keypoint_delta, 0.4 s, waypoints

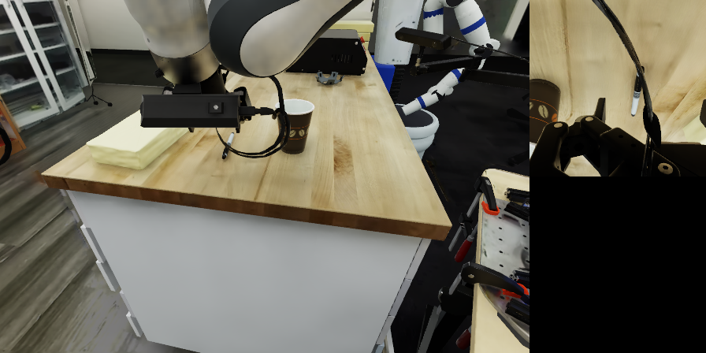R -99 237 509, 3 86 50, -100 0 6, 88. Camera 333, -1 57 82, 100 1 0

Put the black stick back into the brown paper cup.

R501535526457500503543500498
